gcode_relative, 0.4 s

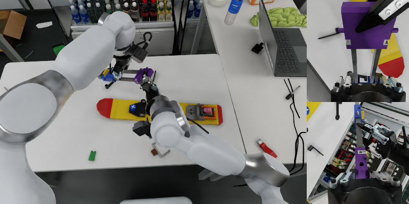R 622 51 258, 93 17 -33, 21 50 84, 24. L 678 155 183, 16 14 -98, -87 48 -7, 48. Camera 168 37 896, 47 -1 -88, -3 -100 0

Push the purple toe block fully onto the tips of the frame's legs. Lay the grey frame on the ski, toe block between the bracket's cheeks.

T1 G91 G1 X13.0 Y21.2 Z-16.3 A0.0 B0.0 C0.0 S8.7
T2 G91 G1 X0.0 Y0.0 Z0.0 A0.0 B0.0 C0.0 S33.6
